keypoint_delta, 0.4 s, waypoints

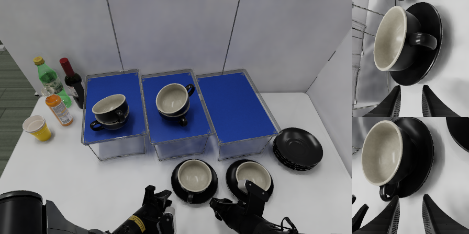R 116 644 190, -40 71 58, 76 61 -21, 24. L -28 662 212, 51 53 68, 5 77 -63, 22. Camera 732, 0 79 61, 100 0 0

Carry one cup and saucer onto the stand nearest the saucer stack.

R470527484551485542517490520 L500507513494512487517517475
